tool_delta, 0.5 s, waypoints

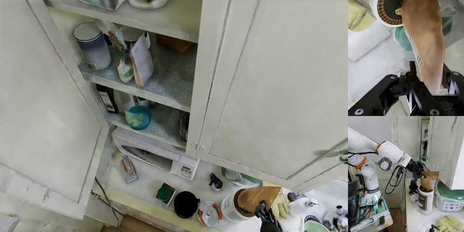R 346 877 140, 22 59 77, -68 -47 56, 31. Camera 1252, 1 85 52, 100 -1 0

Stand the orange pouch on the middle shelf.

R503510500497500503469
